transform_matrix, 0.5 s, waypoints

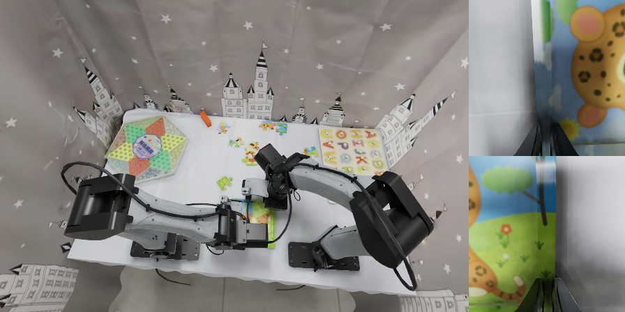R 154 -73 18, -3 14 -99, 100 -4 -4, 10. L 40 47 21, 19 -2 -98, -6 -100 1, 10. Camera -120 20 827, 47 3 -88, 6 -100 0
right matrix: 0.046 0.998 -0.035 0.154 0.989 -0.040 0.143 -0.073 0.141 -0.041 -0.989 0.018; gripper: 0.010
left matrix: 0.981 -0.056 0.187 0.040 -0.053 -0.998 -0.017 0.047 0.187 0.007 -0.982 0.021; gripper: 0.010

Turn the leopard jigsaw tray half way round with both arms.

right matrix: -0.135 0.991 -0.024 0.169 0.972 0.137 0.189 -0.053 0.191 0.002 -0.982 0.019; gripper: 0.004
left matrix: 0.973 0.133 0.189 0.035 0.129 -0.991 0.033 0.048 0.192 -0.008 -0.981 0.018; gripper: 0.003
